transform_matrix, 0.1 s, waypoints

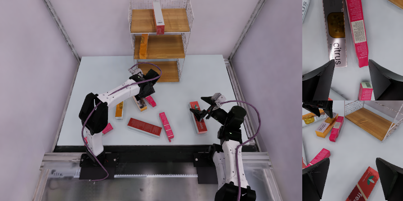R 239 -219 202, 71 71 -5, 71 -70 8, 87. L 357 65 118, 55 16 -82, 43 -89 11, 62. Camera -173 9 947, 50 1 -86, 0 -100 -2
right matrix: -0.017 0.708 0.706 0.239 0.092 -0.702 0.706 -0.219 0.996 0.077 -0.054 0.202; gripper: 0.087
left matrix: 0.713 0.432 0.553 0.357 0.416 -0.895 0.162 0.065 0.565 0.114 -0.817 0.118; gripper: 0.062

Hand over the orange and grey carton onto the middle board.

right matrix: -0.011 0.706 0.708 0.239 0.095 -0.704 0.704 -0.218 0.995 0.075 -0.059 0.202
left matrix: 0.781 0.459 0.424 0.340 0.398 -0.888 0.228 0.089 0.481 -0.010 -0.877 0.066
